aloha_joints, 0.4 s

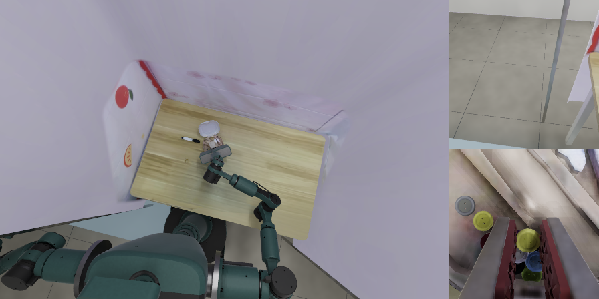R joints 143 -91 22 78 33 -83 -136, 490 -113 60, 36 16 -92, 40 -91 0, 10. L joints -39 -33 18 -154 123 -59 142, 341 487 351, 92 -1 -38, 0 -100 1, 86. Camera 275 -195 1177, 20 2 -98, 9 -100 0
[-0.681, -0.577, 0.306, -2.692, 2.140, -1.028, 2.473, 1.00, 2.494, -1.580, 0.377, 1.363, 0.570, -1.449, -2.381, 0.11]

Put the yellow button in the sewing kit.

[-0.681, -0.577, 0.306, -2.692, 2.140, -1.028, 2.473, 1.00, 2.460, -1.608, 0.335, 1.398, 0.506, -1.423, -2.342, 0.04]
